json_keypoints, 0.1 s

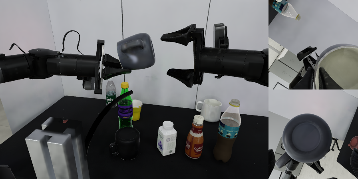R 217 -83 406, 36 93 -3, 37 -18 -91, 99. L 211 31 367, 33 -94 -10, 57 11 82, 7. Camera -242 -90 512, 89 19 -41, 21 -98 0
{"right": {"points": [173.6, -195.2, 409.5, 194.7, -72.8, 459.8, 239.3, -94.0, 351.4]}, "left": {"points": [171.5, 143.2, 379.0, 218.4, 32.0, 377.8, 203.1, 29.0, 355.7]}}

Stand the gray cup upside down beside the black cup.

{"right": {"points": [172.8, -194.5, 406.9, 193.6, -71.9, 457.1, 236.9, -92.8, 347.4]}, "left": {"points": [175.4, 138.4, 373.1, 219.7, 26.5, 368.0, 208.2, 24.5, 351.8]}}
